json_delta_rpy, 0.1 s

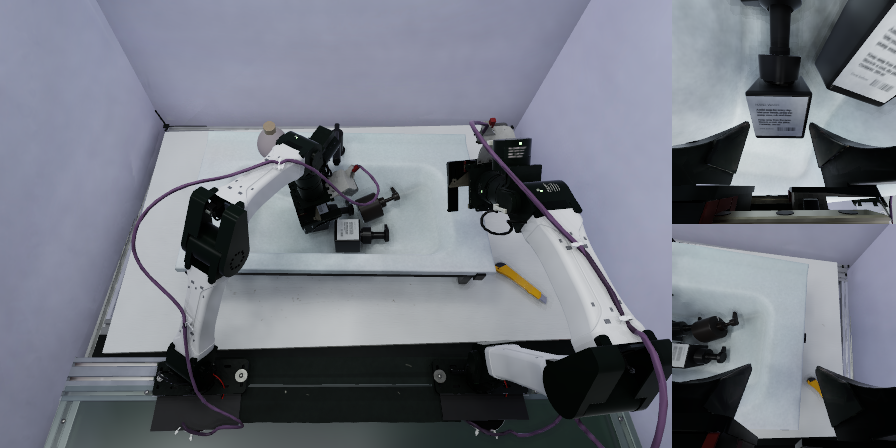R 337 -289 224, 73 -3 -68, 6 -99 10, 95. L 384 88 74, 9 -13 -99, -95 -31 -4, 95. Camera -112 12 854, 51 0 -86, 0 -100 0

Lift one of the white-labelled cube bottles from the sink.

{"left": {"grip": 0.57}}
